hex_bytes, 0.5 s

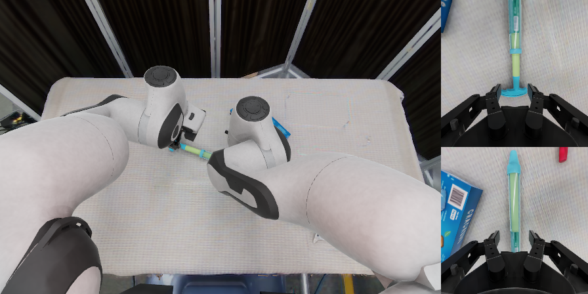R 65 784 266, -2 100 0, -38 0 -93, 58. L -125 782 341, 0 100 -1, -38 -1 -93, 52. Camera 870, 1 93 37, 100 -1 0

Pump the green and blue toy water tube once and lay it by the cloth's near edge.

80380B9D68038167E55177FF8099C7800800800636
